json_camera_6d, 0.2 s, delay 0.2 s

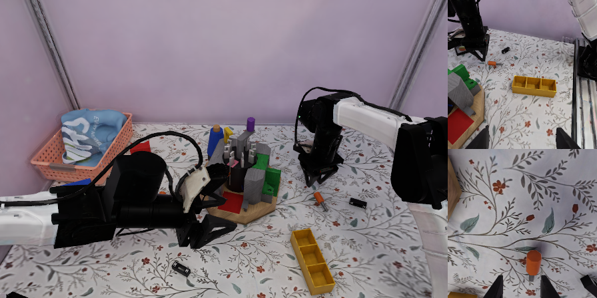R 255 91 836, -1 78 63, 93 -21 29, 33. L 1 122 556, 88 13 45, 29 61 -74, 62. Camera 679, 0 -76 -65
{"right": {"position": [0.255, 0.091, 0.836], "rotation": [-0.358, -0.590, 0.723, 0.934, -0.215, 0.287], "gripper": 0.033}, "left": {"position": [0.001, 0.122, 0.556], "rotation": [0.376, -0.780, -0.500, 0.286, 0.611, -0.738], "gripper": 0.062}}

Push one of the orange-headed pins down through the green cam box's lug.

{"right": {"position": [0.271, 0.099, 0.827], "rotation": [-0.346, -0.541, 0.766, 0.937, -0.232, 0.260], "gripper": 0.034}, "left": {"position": [0.001, 0.122, 0.556], "rotation": [0.376, -0.780, -0.500, 0.286, 0.611, -0.738], "gripper": 0.062}}
